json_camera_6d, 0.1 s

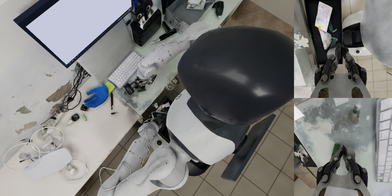R -59 -71 997, -23 42 88, -57 -79 23, 0. L 95 142 998, 37 -22 90, 65 75 -9, 2. Camera 983, 0 -22 -98
{"right": {"position": [-0.059, -0.071, 0.997], "rotation": [-0.790, 0.444, -0.423, -0.567, -0.792, 0.227], "gripper": 0.000}, "left": {"position": [0.095, 0.142, 0.998], "rotation": [0.657, -0.625, -0.422, 0.655, 0.750, -0.091], "gripper": 0.002}}

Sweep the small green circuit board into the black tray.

{"right": {"position": [-0.047, -0.057, 0.995], "rotation": [-0.787, 0.448, -0.423, -0.572, -0.788, 0.228], "gripper": 0.000}, "left": {"position": [0.095, 0.142, 0.998], "rotation": [0.657, -0.624, -0.422, 0.654, 0.751, -0.091], "gripper": 0.000}}
